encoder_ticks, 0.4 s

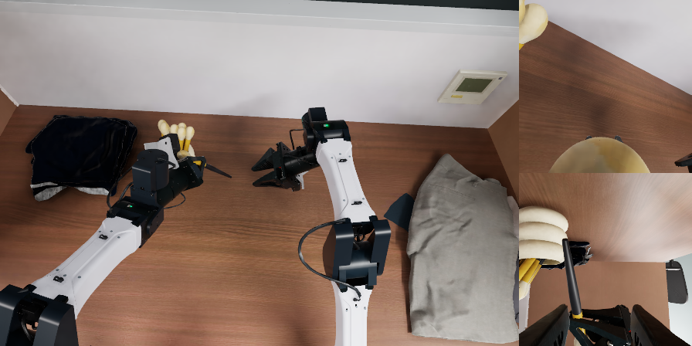R joints 9 139 133 -82 -56 92, 449 -40 172, -11 82 -56, -99 -13 1, 39. L joints -14 94 60 6 10 -39, 467 106 197, 80 -38 -47, -1 -78 62, 13. Camera 65 -45 903, 47 0 -88, 5 -100 2
2147,3628,3556,1114,1413,3098,39,1886,3120,2730,2117,2166,1608,13

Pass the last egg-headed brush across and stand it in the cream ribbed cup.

2101,3585,3507,1063,1407,2995,39,1959,3157,2988,1829,2176,1834,9
